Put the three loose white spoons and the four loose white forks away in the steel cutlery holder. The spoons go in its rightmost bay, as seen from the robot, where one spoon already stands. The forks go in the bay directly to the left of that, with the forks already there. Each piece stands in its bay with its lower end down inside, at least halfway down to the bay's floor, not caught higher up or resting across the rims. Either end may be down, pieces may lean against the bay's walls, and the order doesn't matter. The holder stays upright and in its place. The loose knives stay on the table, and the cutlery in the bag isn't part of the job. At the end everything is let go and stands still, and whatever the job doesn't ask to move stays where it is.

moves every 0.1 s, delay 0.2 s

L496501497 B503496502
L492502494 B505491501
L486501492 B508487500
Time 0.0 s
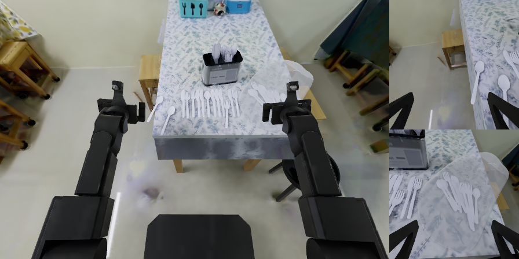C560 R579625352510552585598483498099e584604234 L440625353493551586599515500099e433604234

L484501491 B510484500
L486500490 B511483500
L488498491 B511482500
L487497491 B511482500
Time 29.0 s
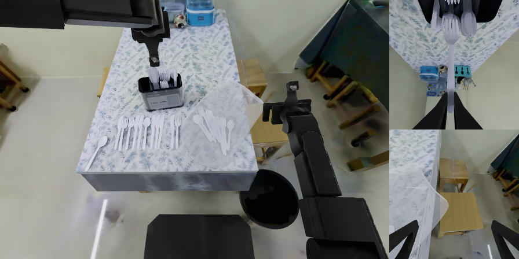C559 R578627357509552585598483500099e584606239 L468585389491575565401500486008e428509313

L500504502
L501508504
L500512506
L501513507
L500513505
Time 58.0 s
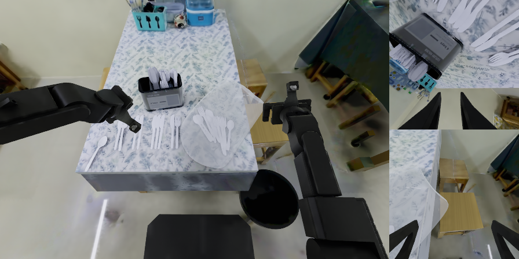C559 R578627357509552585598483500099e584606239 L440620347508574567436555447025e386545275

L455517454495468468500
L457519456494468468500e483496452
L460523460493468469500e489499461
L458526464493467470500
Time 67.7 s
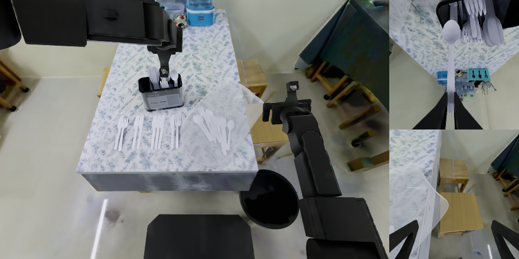C559 R578627357509552585598483500099e584606239 L479595389503576565400501504008e434516315

L504520497
L503520498
L503527497
L503529498
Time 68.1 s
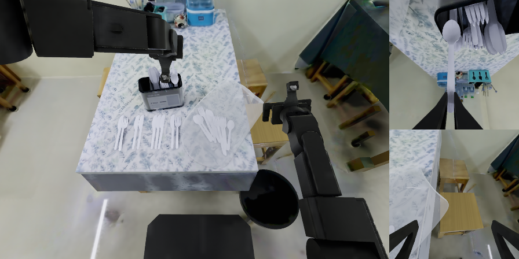C559 R578627357509552585598483500099e584606239 L479602389503576565400501504008e434522315

L502530498
L502530498
L502528498
L502527499
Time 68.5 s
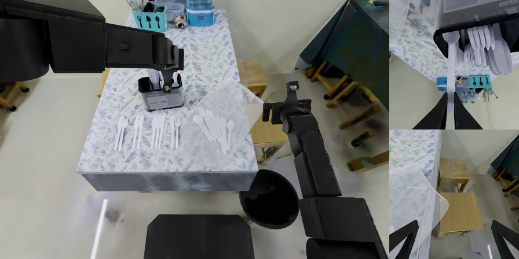C559 R578627357509552585598483500099e584606239 L479613388504576565400501504008e436529315

L502522499
L501519499
L502512500
L502508500
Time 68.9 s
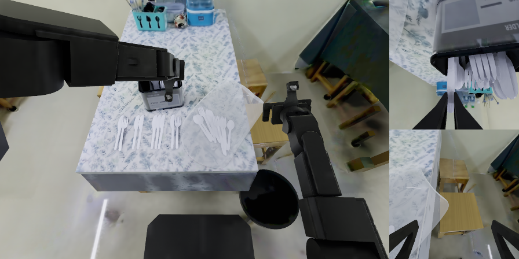C559 R578627357509552585598483500099e584606239 L479622388503576565400501504008e439535315

L503504500
L503503500
L503502500
L503502499
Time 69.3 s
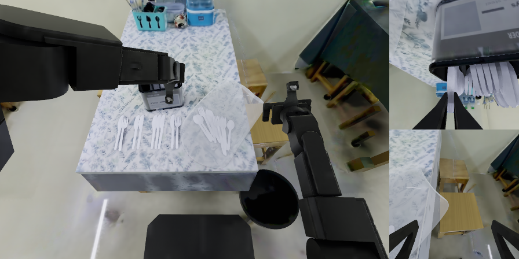C559 R578627357509552585598483500099e584606239 L479624388503576565400501504008e440537315

L503502499
L503502499
L502502499
hold
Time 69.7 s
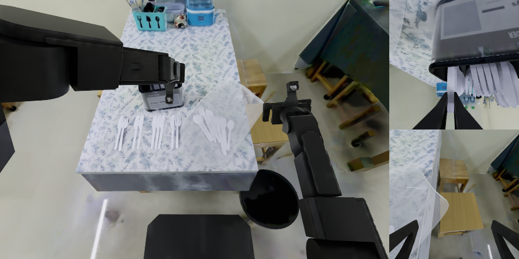C559 R578627357509552585598483500099e584606239 L479624388503576565400500505008e440537315

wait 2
L501500500500500500514
L500500500500500500512
L499494494500500500510
L499487489
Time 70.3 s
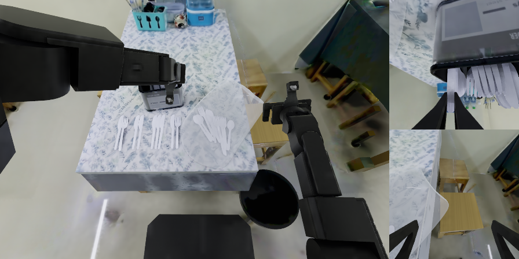C559 R578627357509552585598483500099e584606239 L480624388503576565400500505013e440537315

L504481471499500497500
L501476460499497495500
L503482452498482481500
L509491449498470469500
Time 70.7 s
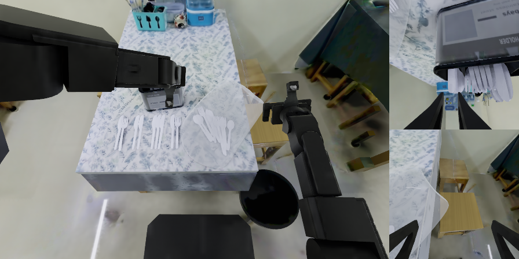C559 R578627357509552585598483500099e584606239 L478620380500575566400499501018e434540312

L512507446497466463500
L507515447496465463500
L503509459498463463500
L501505467500463463500
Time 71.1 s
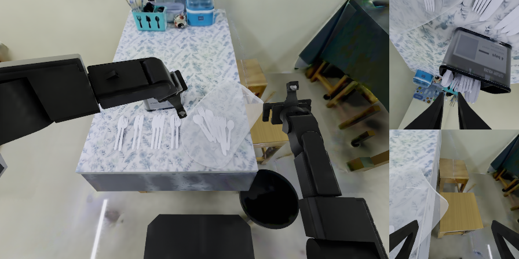C559 R578627357509552585598483500099e584606239 L481621362500574567420540455018e420558298

L502508469500463463500e502570431
L503513467499463464500e512564429
L511513469500463462500
L509512473501464463500
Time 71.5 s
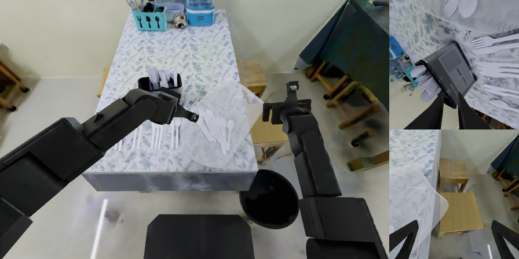C559 R578627357509552585598483500099e584606239 L478626350497573568482566427018e419586273

L505514476501464463500
L504517478501464463500
L505520479501464463500
L503522482501463464500
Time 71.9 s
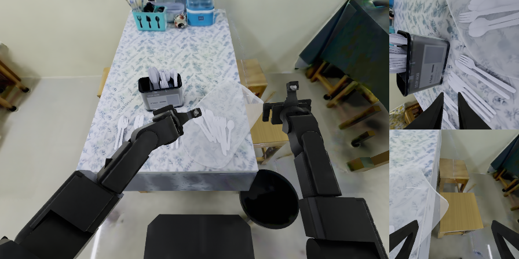C559 R578627357509552585598483500099e584606239 L480633342497572569544563436018e429601251

L502529484500463464500
L500535485499464464500
L499537487498470471500
L497537490498476478500
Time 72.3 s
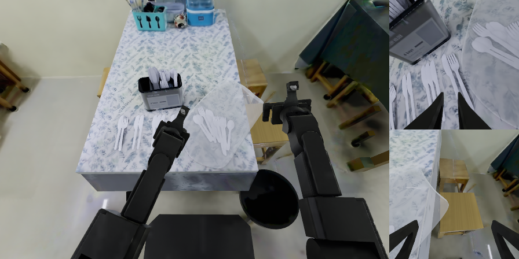C559 R578627357509552585598483500099e584606239 L482642335498569572596521482018e450609230

L498535495499487488500e502501501
L497535496498496496500e487501509
L497527499499503502500
L490518502
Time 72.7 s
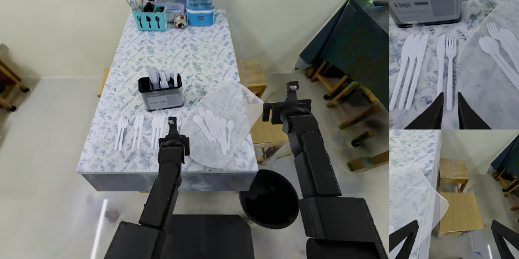C559 R578627357509552585598483500099e584606239 L485655331499570571600500503018e461610225

L494505506
L494499507e491500508
L494497507e491500508
L494497507
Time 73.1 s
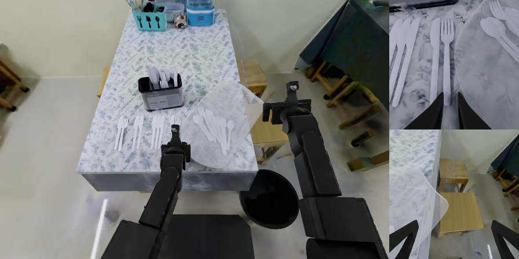C559 R578627357509552585598483500099e584606239 L484661330498572570600500503018e458610226

L494497507
L494497506
L495498505
L496499502
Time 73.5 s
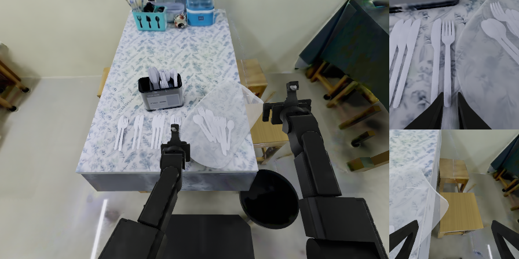C559 R578627357509552585598483500099e584606239 L483660331498571570600501503018e457610227

hold
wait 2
L500503502
L501508502500499499500
L500510500499499500496
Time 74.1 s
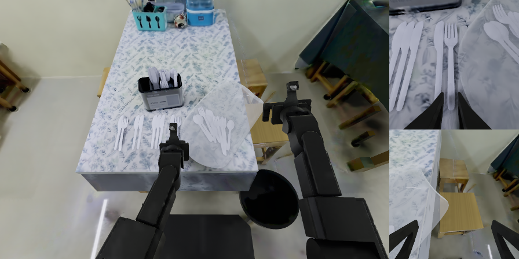C559 R578627357509552585598483500099e584606239 L482660332498570571600501503018e456610228

L501510498
L501506498499499500491e494500505
L501504499499499500494e494500505
L502501500
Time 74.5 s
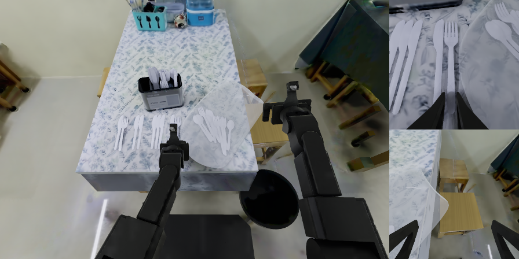C559 R578627357509552585598483500099e584606239 L482662332497571571600500504013e456610229

L500502499
L500502499
L500502499
L500503499500500500491
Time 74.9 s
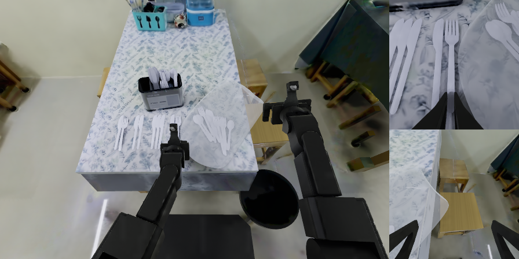C559 R578627357509552585598483500099e584606239 L483662332497571571600500504009e455610230

L500502499500500500491
L501501499500500500492
L501501499500500500492
L501501499500500500492
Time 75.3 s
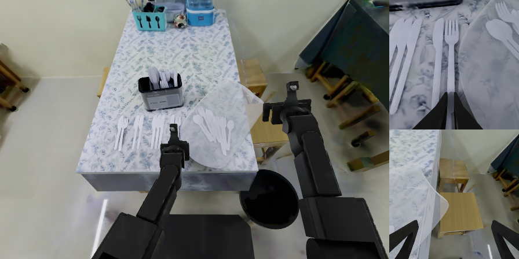C559 R578627357509552585598483500099e584606239 L483662332497571571600500504008e454610230

L501496499
L501490498
L499473502500506506492
L499456507501513512492e472498509
L495436516503520519492e456494522
L492424523504526525492
L493412536506529525492
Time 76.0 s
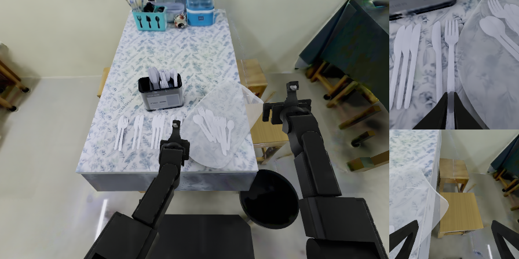C559 R578627357509552585598483500099e584606239 L481654330495576564598517488008e446608235

L493412538506531526492
L491418537504532528492
L490422536503533529492
L492425537502535530492
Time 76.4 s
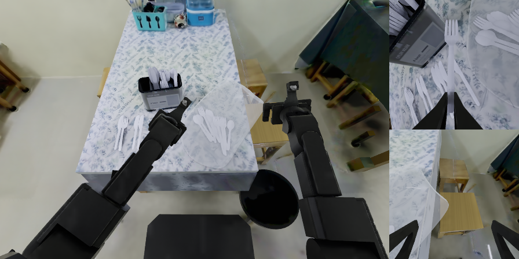C559 R578627357509552585598483500099e584606239 L477627342493576565569550449008e427598254

L490429537502536532492
L490437536501536532492
L489445535500535533492
L487458534498534534492
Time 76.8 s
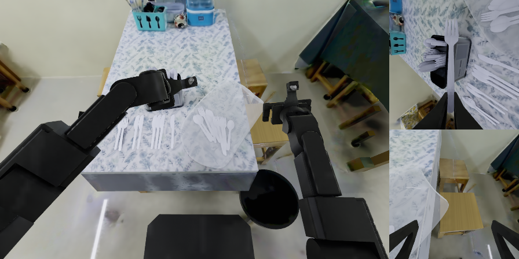C559 R578627357509552585598483500099e584606239 L475604354495575566516566427008e414580277

L487464534496533533492
L486470533497533533492
L485472534498533534492
L489480527496533534492
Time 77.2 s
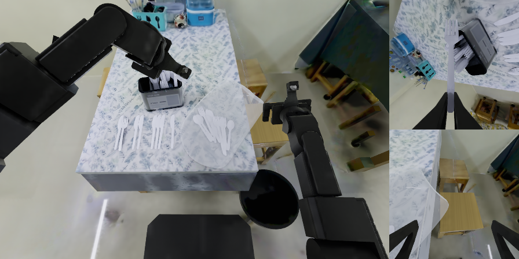C559 R578627357509552585598483500099e584606239 L472587366496576565448554434008e411550297

L489484526497534535492
L490495522497531532492
L491503519497527529492
L499513517498515517492
